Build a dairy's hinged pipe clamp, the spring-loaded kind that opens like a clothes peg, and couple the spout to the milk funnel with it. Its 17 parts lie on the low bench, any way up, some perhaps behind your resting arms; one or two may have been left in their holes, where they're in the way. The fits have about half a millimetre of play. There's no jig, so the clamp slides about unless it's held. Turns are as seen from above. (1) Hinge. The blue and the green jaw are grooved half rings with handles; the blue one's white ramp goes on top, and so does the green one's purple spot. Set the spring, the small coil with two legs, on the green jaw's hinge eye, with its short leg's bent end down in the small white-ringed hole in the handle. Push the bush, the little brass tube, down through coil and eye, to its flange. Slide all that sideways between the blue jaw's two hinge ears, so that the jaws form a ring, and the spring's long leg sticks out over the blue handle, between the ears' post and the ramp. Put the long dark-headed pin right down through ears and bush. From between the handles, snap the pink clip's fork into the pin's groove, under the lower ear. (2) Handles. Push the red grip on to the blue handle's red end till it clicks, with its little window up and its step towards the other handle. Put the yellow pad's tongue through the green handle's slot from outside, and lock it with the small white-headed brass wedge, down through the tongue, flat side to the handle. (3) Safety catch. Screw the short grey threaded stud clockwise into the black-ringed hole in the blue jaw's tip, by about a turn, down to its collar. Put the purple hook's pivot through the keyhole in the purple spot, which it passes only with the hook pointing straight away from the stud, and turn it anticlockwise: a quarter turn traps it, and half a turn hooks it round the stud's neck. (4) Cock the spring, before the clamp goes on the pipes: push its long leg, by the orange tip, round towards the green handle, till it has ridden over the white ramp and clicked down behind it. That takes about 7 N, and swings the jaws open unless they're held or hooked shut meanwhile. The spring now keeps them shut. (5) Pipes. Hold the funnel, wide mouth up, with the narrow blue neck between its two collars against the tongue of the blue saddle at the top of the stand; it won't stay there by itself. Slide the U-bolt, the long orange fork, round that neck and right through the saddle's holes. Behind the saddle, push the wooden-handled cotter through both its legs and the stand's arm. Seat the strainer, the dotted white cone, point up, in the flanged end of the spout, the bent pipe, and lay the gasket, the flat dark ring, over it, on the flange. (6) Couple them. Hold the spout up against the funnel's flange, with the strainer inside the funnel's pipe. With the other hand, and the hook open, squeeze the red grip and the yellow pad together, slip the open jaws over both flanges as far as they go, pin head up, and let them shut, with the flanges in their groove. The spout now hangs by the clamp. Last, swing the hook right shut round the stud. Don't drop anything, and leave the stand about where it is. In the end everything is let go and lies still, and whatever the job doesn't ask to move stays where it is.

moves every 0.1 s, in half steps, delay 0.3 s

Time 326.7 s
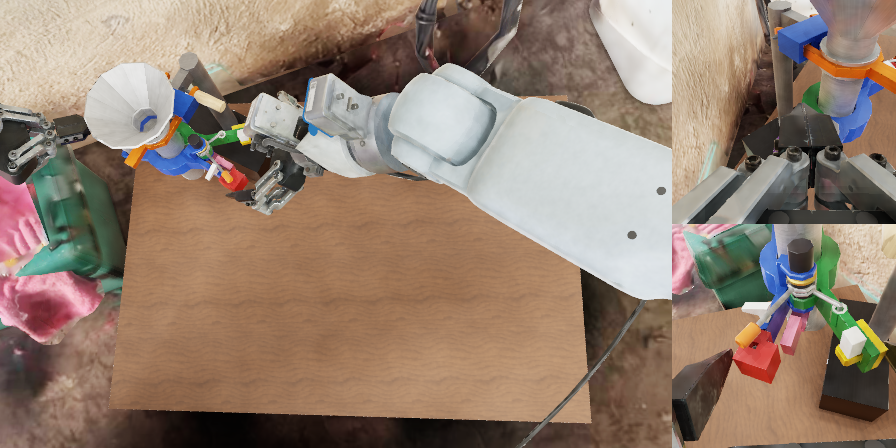C574 R445682323421559515520502598096e567599256 L415667330585538535538501407000e314592234

L493520513496504500500
L493520513496504500500
L493520511
L492520505
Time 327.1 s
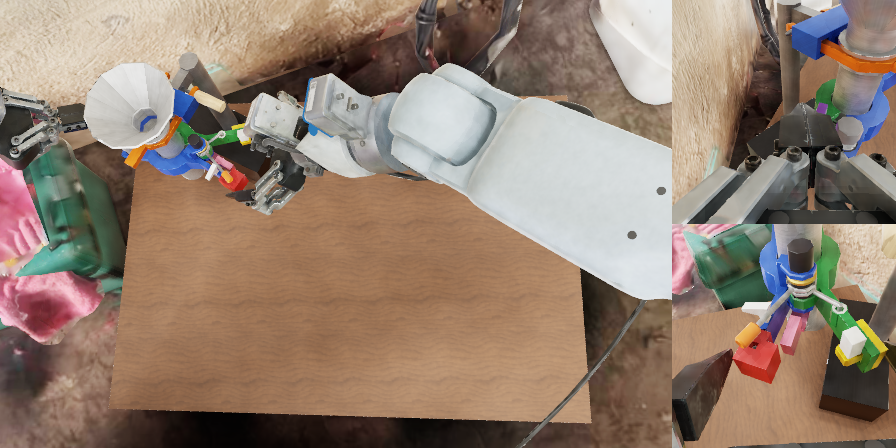C574 R445682323421559515520502598096e567599256 L414669333587538531533501406000e316596237

L494516496
L494514494
L494514494
L494514494
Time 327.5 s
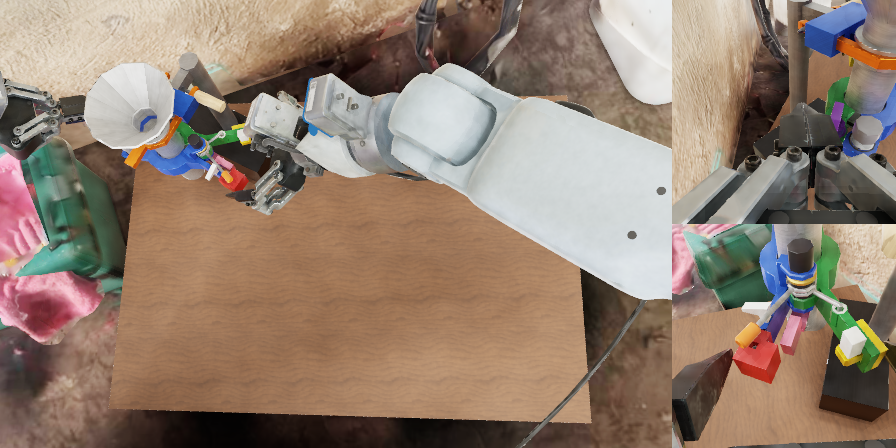C574 R445682323421559515520502598096e567599256 L414669335587537531533501406000e317598239

L493516492
L493516492
L496512494
L498512494
L498512494
L498508496
